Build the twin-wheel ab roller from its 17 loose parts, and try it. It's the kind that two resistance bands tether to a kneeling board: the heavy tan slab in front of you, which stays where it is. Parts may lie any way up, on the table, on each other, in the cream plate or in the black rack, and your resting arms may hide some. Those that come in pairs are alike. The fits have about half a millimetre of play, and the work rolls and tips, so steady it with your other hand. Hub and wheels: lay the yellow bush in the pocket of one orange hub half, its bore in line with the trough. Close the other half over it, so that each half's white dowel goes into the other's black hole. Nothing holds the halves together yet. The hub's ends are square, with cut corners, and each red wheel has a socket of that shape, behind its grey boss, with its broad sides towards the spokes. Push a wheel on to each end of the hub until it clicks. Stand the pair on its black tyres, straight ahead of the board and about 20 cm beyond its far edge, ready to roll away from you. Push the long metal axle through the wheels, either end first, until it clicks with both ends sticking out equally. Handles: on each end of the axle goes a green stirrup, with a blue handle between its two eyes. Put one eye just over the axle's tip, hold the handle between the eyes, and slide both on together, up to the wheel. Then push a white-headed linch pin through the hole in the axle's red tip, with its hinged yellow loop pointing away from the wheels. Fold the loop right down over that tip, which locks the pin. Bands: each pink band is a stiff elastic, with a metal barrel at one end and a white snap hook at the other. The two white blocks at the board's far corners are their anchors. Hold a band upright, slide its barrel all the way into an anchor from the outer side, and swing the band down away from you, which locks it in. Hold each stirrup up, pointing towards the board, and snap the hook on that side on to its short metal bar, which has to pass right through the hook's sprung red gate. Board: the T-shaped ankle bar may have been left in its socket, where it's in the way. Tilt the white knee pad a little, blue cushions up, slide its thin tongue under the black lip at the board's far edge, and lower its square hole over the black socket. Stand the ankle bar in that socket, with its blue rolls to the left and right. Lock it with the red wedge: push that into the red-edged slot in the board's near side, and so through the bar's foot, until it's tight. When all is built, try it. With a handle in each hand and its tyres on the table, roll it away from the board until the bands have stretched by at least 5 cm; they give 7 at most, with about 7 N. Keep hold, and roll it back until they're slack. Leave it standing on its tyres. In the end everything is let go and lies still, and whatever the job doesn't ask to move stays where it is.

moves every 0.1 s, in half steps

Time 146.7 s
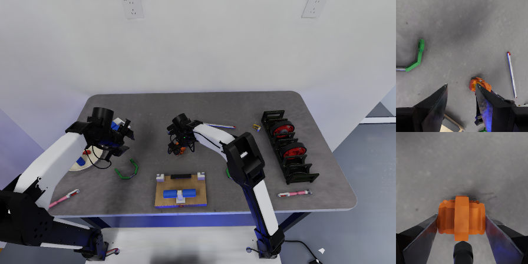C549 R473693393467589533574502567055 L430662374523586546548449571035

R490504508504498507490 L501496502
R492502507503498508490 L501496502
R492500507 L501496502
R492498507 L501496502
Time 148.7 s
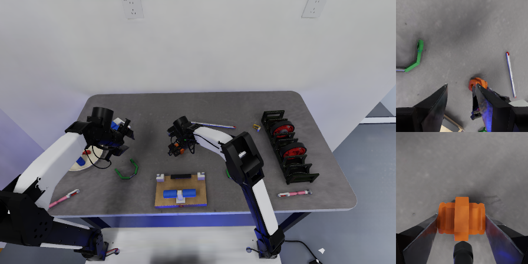C549 R472696394464587534573504568055 L430662375523585547549448570035

hold
hold
hold
R499502498499500498519
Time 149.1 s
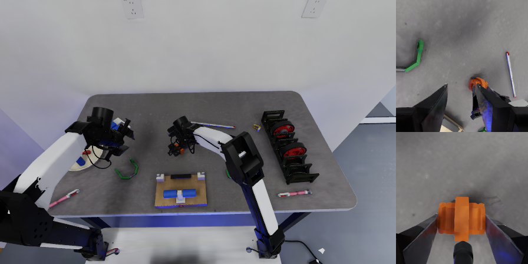C549 R472696395464587534573504568055 L430662375523585547549448570035

R499502498499500498519
R501500497499500498515
R500492500
R498488501
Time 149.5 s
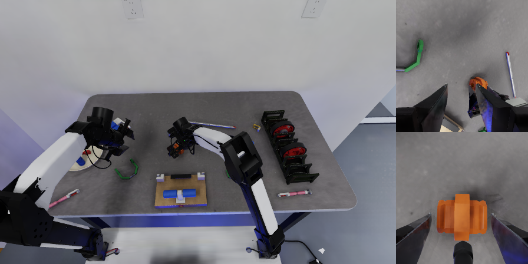C549 R472698394465588533573504568072 L430662375523585547549448570035

R498488501
R499488503
R498488501
R498488501
R498488501
R498488501
R498488501
R498488501
R498490501
R499490503
R499492503
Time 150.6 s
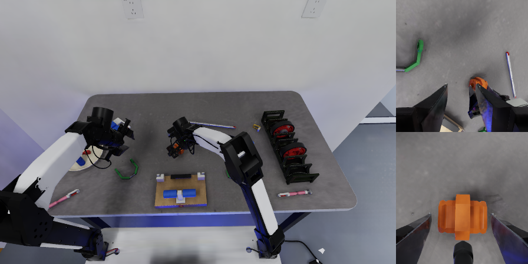C549 R472698394465588533573504568072 L430662375523585547549448570035

R501496502
hold
hold
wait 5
R507486496 L504498499503506503500
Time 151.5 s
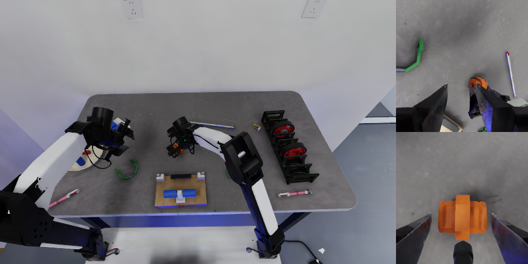C549 R472697394465588533573504568072 L430661375523585547549448570035

R511474490 L507496496506512506500
R533466486499496496500 L511494494512522511500
R554466484497492492500 L514498491513528514500
R544480487498494494500 L510500492508520512500
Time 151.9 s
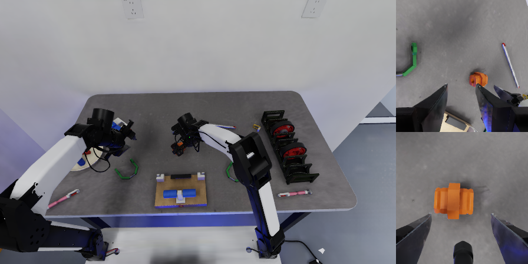C549 R479690392466588533572502569072 L432660373525583550561446559035

R547490490496490493500 L509500495508516510500
R559496488494486489500 L506500494510518511500
R575492489494482487500 L508500493511520513500
R548494492495488491500 L505500496507514508500
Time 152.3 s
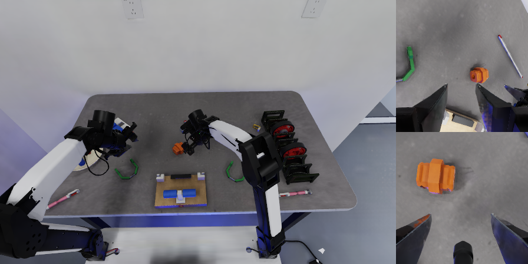C549 R491688392470591529568499573072 L434659372526581552570447548035

R543496489495486491477 L505502496507514508500
R555496487494484489477 L508500493508516510500
R573490490494482487488 L512498492510520511500
R551494493495488491500 L507500496507514508500
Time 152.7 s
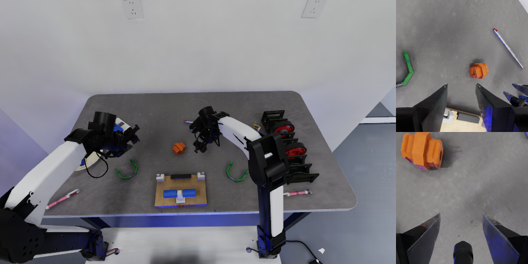C549 R502686391475594525562496579050 L436658371528580554577448537035

R547496488495486491500 L505500496507514508528
R555494487495484491500 L509500495510516509528
R573490490494482487500 L513498494512520511515
R550496491493488492500 L507500496507514508500
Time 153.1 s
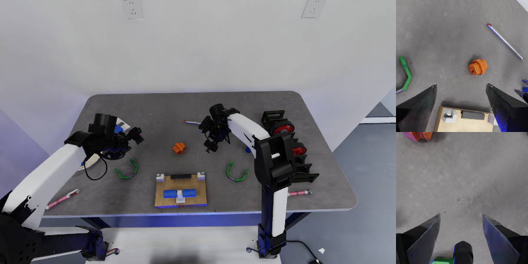C549 R512685390479595521555494583050 L438658369530578555583450526063

R547496488493486492500 L505500496507514508500
R560492490494484489500 L509500495510518509500
R575488491494484487500 L513498494510520511500
R551492493495488491500 L509500495507514508500
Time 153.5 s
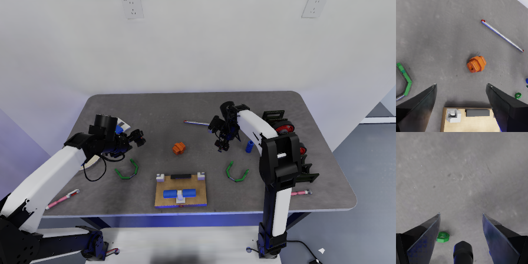C549 R525683389485598516548493588050 L440657368531576556588454514063

R547494490495486491500 L509500495507514508500
R557492489494484489500 L510500492510518509500
R575488489494484487500 L512498492512520511500
R550492491495488491500 L507498496507514508500
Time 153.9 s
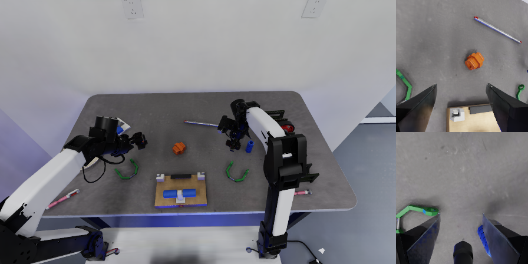C549 R535681389490599513541492591050 L441657367533575557591458503063

R547494490495486491500 L508498497507514508500
R560492490494484489500 L509498495510518509500
R575488489494484487500 L513496494511522509500
R551492489495488491500 L509498495506516506500
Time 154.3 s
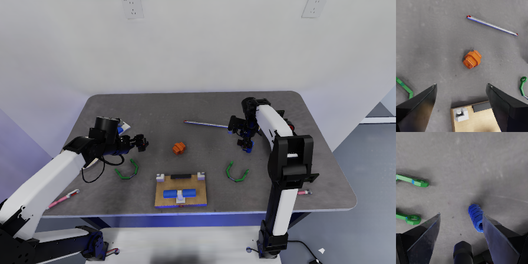C549 R548679388496599511532491594050 L443656366535573558593464489063

R547492488493486492500 L511500494506516506500
R558490491492484490500 L513500494510518509500
R575490489492484488500 L514498493511520509500
R549500489493488492500 L509498495508514506500
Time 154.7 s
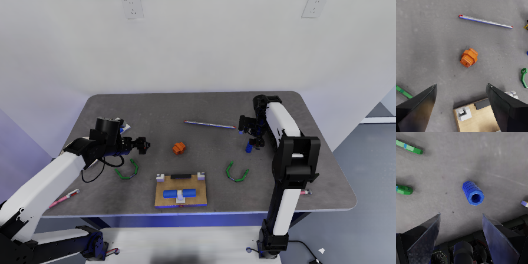C549 R559677388502600509525491596050 L444655365537572558593469479063

R545500489491486492500 L511498494506516506500
R556496489490484491500 L513498494510518509500
R574494487492484488500 L514498491510522511500
R549500489493488492500 L511498494506516506500
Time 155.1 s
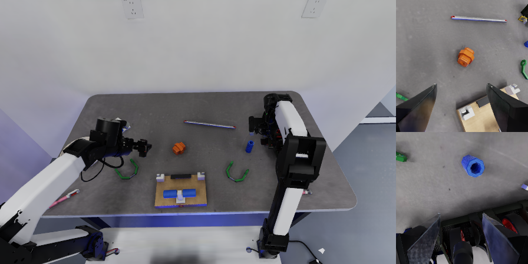C549 R570675387508599507516492598050 L446654364540571558591476467063

R545500491491488492500 L511500494506516506500
R556496489490484491500 L512498492509518508500
R574494487490484489500 L514496491511522509500
R549498488491488492500 L511498494508516506500
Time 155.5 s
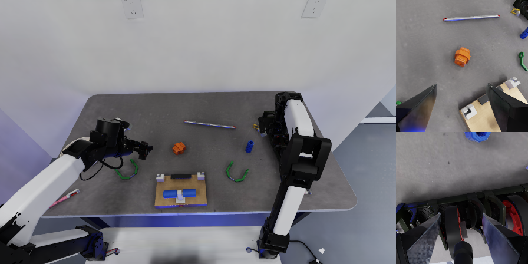C549 R582673387515599506508493599050 L447654363542570558588483456063

R543500489492488494500 L511500494506514506500
R545500491492486494500 L513498494506516506500
R552498491493488492500 L511498494506516506500
R541500490492490494500 L509498495506514504500
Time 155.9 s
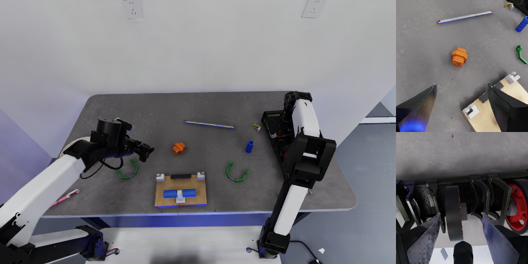C549 R592672386521598504501495600050 L449653362545569557584489447063

R525502493492490496500 L509498495506510504500
R521504493493492498500 L509498495503508503500
R516504492493494498500 L505498496503506503500
R514504493496496499500 L503500497503506501500
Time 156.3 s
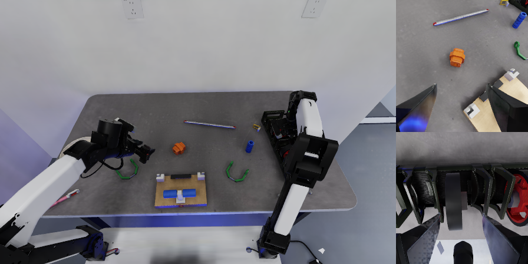C549 R598671385524597504496497600050 L450653361546569556581493442063

R512506492496496499500 L503500497503506501500
R513506494496496499500 L504498499
R511504494496496499500 L504500499503504501500
R511504496496496499500 L505500496503506501500
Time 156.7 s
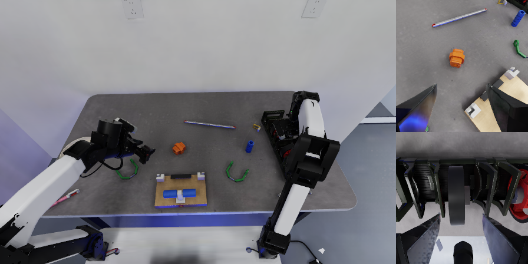C549 R600670385526597503494498600050 L450653361546569556580495440063

R506504498 L504500499
R501506497
R497508497
R496508495
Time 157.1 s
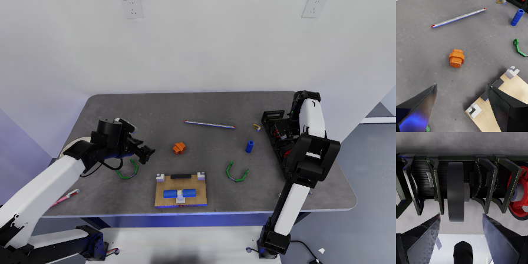C549 R601670385527596504493498600050 L450653361547568556579496439063

R496508495
R496508495
R496508495
R496508495
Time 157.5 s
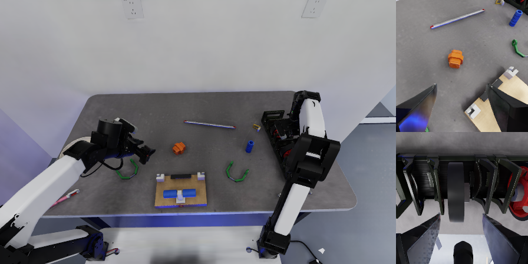C549 R601670385526596504493498600050 L451653361548568556579496438063

R497508497
R497506497
R497502497
R497502497
hold
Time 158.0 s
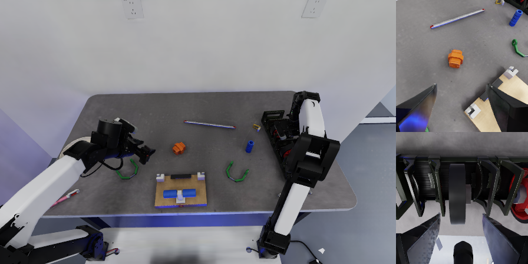C549 R601671385526597502493499600050 L451653361548568556579496438063

hold
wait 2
R501510497499498504500
R505518496498498505500
R508524497498498505500
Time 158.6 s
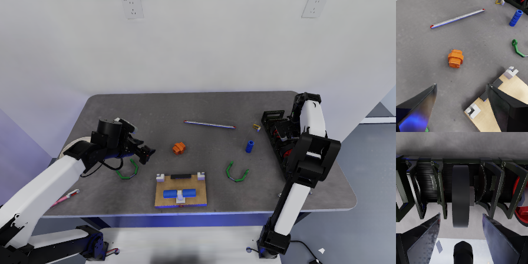C549 R602673383524597501493501600050 L451653361548568556579495438063

R507526502
R505526502
R503516503501498502500
R504512505
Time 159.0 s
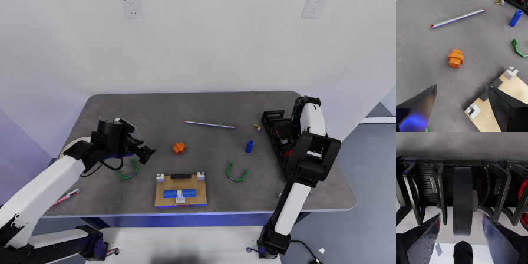C549 R603677383522597501492501600050 L451653361548568556579495438063

R504514505
R503518503
R503514503
R502512506
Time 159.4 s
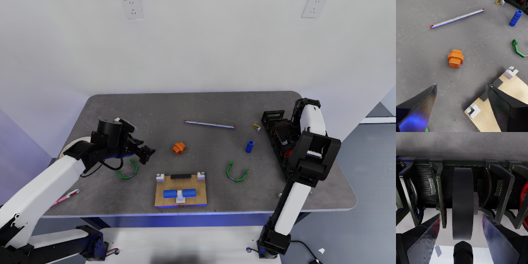C549 R603679383522598501492501600050 L451653361548568556579495438063

R502510506
R501508504
R501504502
R501502502500500500460
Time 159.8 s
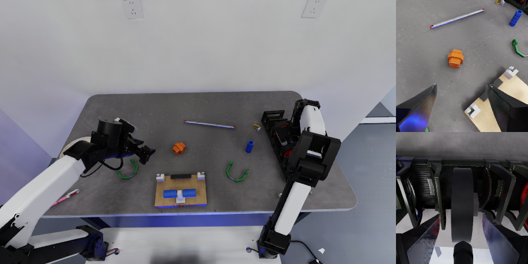C549 R603680383522598500492501600043 L451653361548568556579495438063

R501502502500500500460
R501502502500500500464
R501502502500500500477
R501502502500500500477
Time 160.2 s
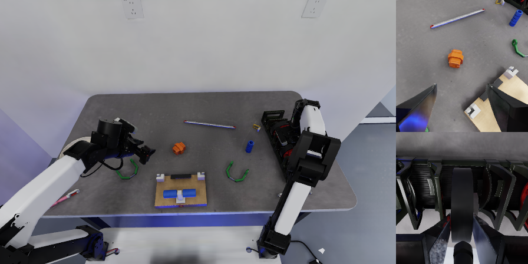C549 R603680383522598500492501600024 L451653361548568556579495438063

R501502502500500500477
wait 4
R501486502 L507510508
R500472500 L517520518
R499448498 L527534531
R499430496 L533540540
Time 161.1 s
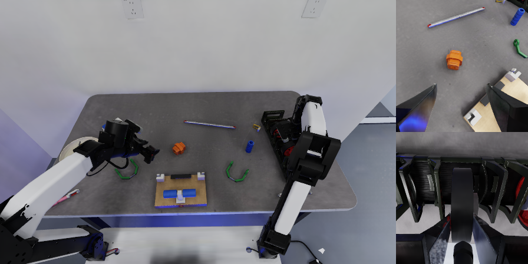C549 R604674385522598501492501600024 L454658364548569555578495438063

R496426495 L529536536
R492430490499502503490 L523526530
R468448488503506508490 L512510517
R446462489507512514490 L503502508
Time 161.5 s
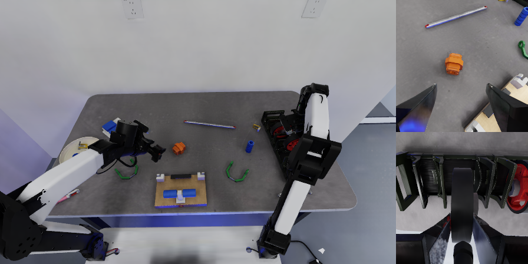C549 R601664384519598502493499600024 L458663369548568555578495438063

R426478494511516520490
R416484495512518523490
R429490497511518520490
R430492499511518520490
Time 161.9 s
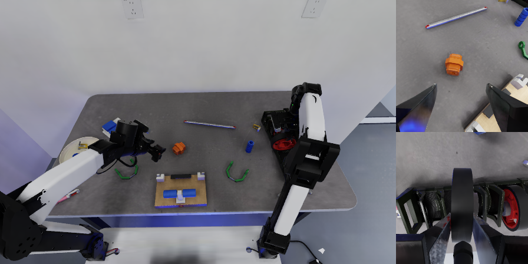C549 R587662383507600505503495600024 L458663369548568555579495438063

R426492500512520521490
R429490501512518521490
R427490502510520522490
R424490501508520525490
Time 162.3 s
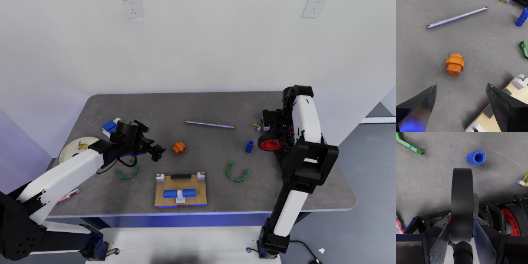C549 R574663382495599509515492599024 L458663369547568556579495439063

R426490500507518525490
R426488500505518526490
R422488499503520527490
R426490500502518525490
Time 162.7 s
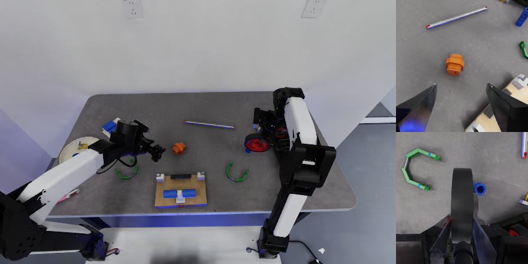C549 R560663382481598510526495596024 L458663369547568556579495439063

R424488501500518525490
R422488499498518526490
R426488500498516526490
R425488498496516527490
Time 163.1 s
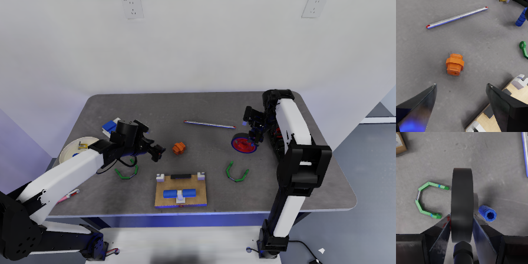C549 R547663382469595509535502593024 L458663369547568556579495439063

R422486499495518527490
R424486501495516527490
R424486501493516528490
R422488499490516527490
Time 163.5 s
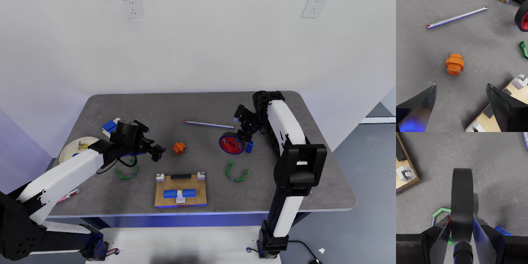C549 R534663381457590508543513589024 L458663369547568556579495438063

R425488498489512525490
R425490498488512525490
R422490499484514527490
R428488499485512524490
